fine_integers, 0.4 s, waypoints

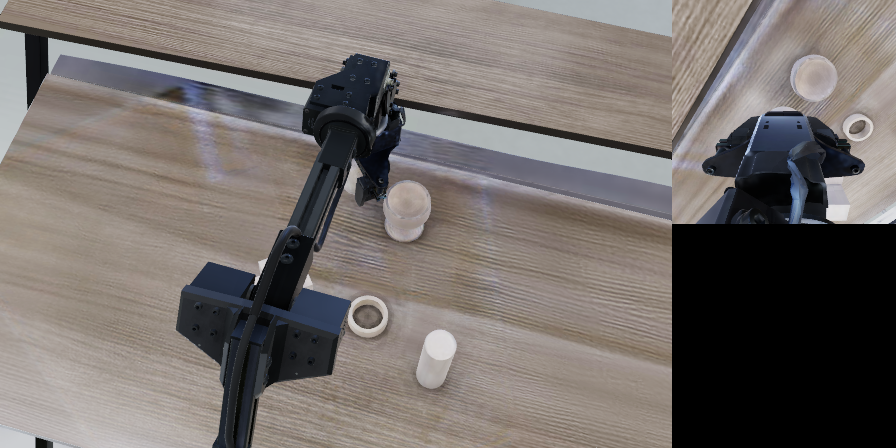R 429 -13 90, -2 0 -100, -79 -61 1, 41. Camera -8 -99 852, 44 11 -89, 24 -97 0
42900,-1303,8981,28178,-13760,-309,4138

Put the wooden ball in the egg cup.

42842,-4914,10685,28114,-14046,39,0
